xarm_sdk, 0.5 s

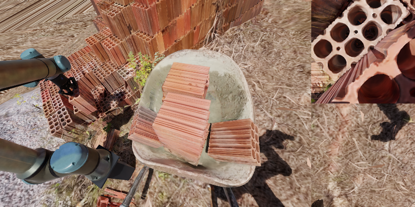R 383 -558 806, 49 2 -87, -1 100 1, 88. L 288 907 510, 2 3 -100, 98 18 3, 32. Camera 119 46 1041, 41 42 -81, 45 -87 -22
right.set_servo_cartesian([382.6, -557.8, 806.2, 179.1, 29.1, -179.7])
right.set_gripper_position(850)
left.set_servo_cartesian([288.3, 907.2, 509.5, 178.5, -1.8, 100.3])
left.set_gripper_position(314)

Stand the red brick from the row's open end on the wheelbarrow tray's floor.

left.set_servo_cartesian([294.2, 893.1, 626.1, 178.2, -2.4, 103.3])
left.set_gripper_position(217)
